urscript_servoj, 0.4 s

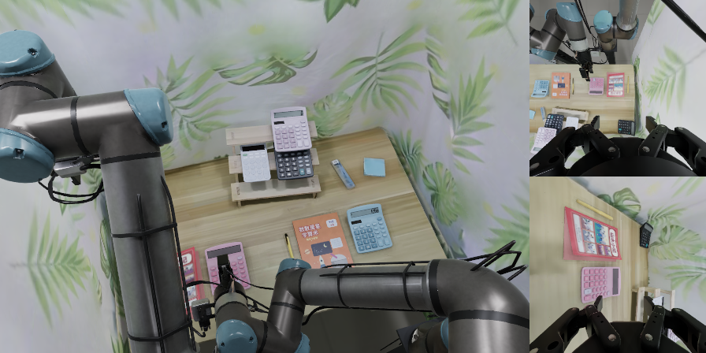R joints 152 -73 112 -152 -129 145, 314 211 174, 70 -2 -71, 71 -2 71, 78. L joints 85 -89 55 -57 -90 -4, 445 399 537, 0 0 -100, 2 100 0, 87. Camera -23 191 1201, 50 -13 -86, -25 -97 0
servoj([2.6552, -1.2758, 1.9551, -2.6609, -2.2567, 2.5315]) # right
rq_move(28) # right
servoj([1.4881, -1.5511, 0.9648, -0.9867, -1.5751, -0.0678]) # left
rq_move(1) # left

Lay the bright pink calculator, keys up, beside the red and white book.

servoj([2.6486, -1.2945, 1.9423, -2.6436, -2.2552, 2.5230]) # right
rq_move(0) # right
rq_move(0) # left
